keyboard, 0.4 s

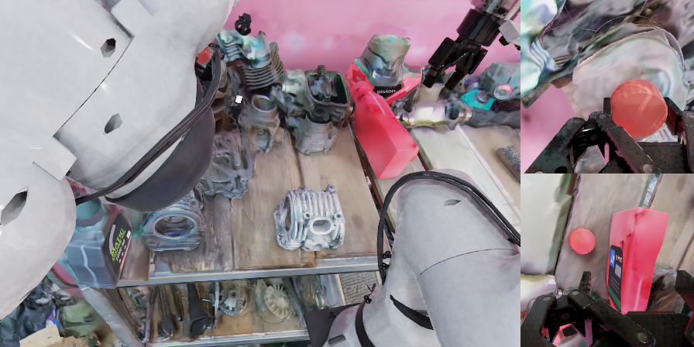R 454 485 666, -24 94 -22, -85 -32 -42, 87. L -89 463 684, 0 100 0, -26 0 -96, 56. Camera 698, 8 78 62, 99 -10 0

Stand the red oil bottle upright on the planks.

R> a33 f15 w25 k3 e3 l9 L> x40
